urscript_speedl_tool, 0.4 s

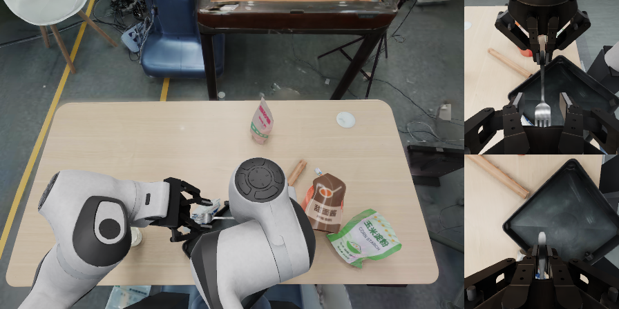R 36 662 103, 0 100 0, 0 0 -100, 9. L -68 634 104, 69 72 0, 0 0 -100, 46. Camera 903, 0 92 39, 100 0 0

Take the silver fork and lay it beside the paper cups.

speedl(in_tool([0.000, 0.001, 0.000, 0.00, 0.00, 0.00]), a=5) # right
rq_move(255) # right
speedl(in_tool([0.004, 0.004, 0.059, -0.01, 0.00, 0.01]), a=5) # left
rq_move(116) # left
